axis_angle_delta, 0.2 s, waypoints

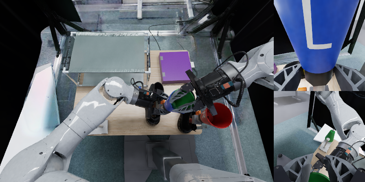R 253 78 390, -33 78 -53, 86 48 19, 25. L 281 61 238, -18 -91 -37, -98 20 -1, 46. Camera 165 202 792, 32 0 -95, -1 -100 0

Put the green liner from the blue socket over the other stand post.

right position: 0.0 0.0 0.0; rotation: -0.17 0.21 0.96 0.1; gripper: 2.6
left position: 0.5 1.5 0.3; rotation: -0.99 0.13 0.00 4.5; gripper: 0.1
